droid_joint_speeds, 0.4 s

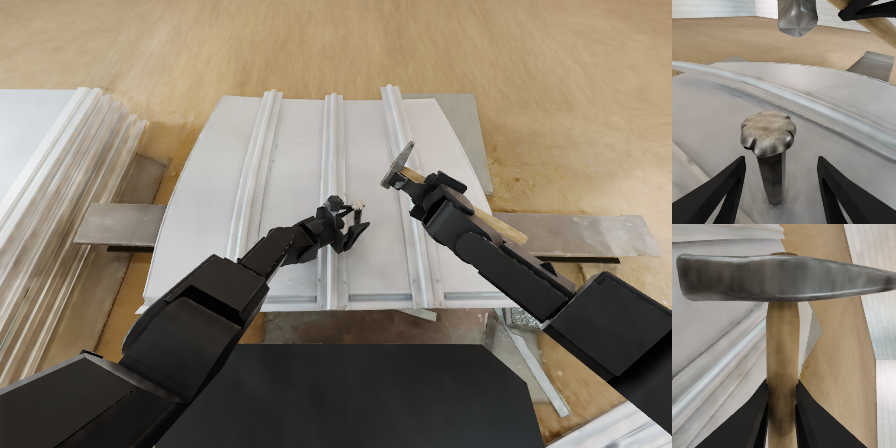R joints -20 26 47 -83 18 -3 42, 621 -174 290, 86 -2 -51, 44 -46 77, 18. L joints 26 -1 -28 34 -5 -33 24, 598 -30 189, 55 -80 -23, -81 -58 5, 57. Torso joints 300. Base. Camera 218 25 808, 50 0 -86, 0 -100 1

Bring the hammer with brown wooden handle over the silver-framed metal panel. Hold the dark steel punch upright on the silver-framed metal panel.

[0.03, -0.11, -0.29, 0.00, -0.31, 0.12, 0.34, 1.00, -0.36, -0.32, 0.11, 0.67, 0.16, -0.14, -0.27, 0.42, 0.000, 0.001, -0.001, -0.001]
